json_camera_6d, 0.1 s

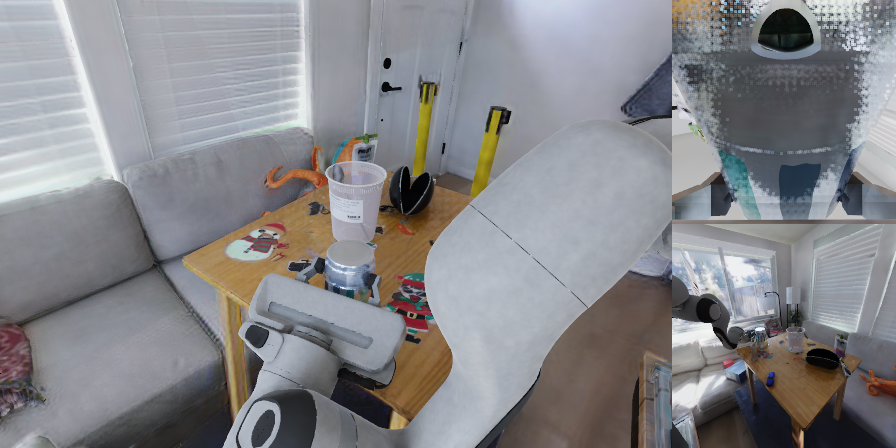R 13 69 528, 40 -78 48, -90 -24 36, 69. Camera 431, 1 -86 -52
{"arm": {"position": [0.013, 0.069, 0.528], "rotation": [0.166, 0.580, 0.798, -0.903, -0.236, 0.359], "gripper": 0.069}}

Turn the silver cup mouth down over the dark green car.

{"arm": {"position": [0.013, 0.069, 0.528], "rotation": [0.167, 0.580, 0.798, -0.903, -0.235, 0.360], "gripper": 0.068}}
